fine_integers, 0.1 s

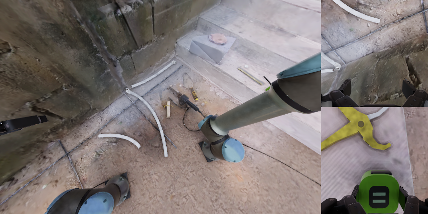R 220 -887 223, 0 0 -100, -26 97 0, 65. L 373 403 441, 50 -1 -87, 2 100 0, 87. Camera 150 0 753, 37 -13 -92, -34 -94 0
21967,-88704,22302,4053,-31150,-75,6469,37294,40288,44128,311,26197,-103,8739

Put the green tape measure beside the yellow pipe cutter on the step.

21969,-88717,21007,4071,-31148,-102,2483,37295,40291,44131,310,26196,-102,8744
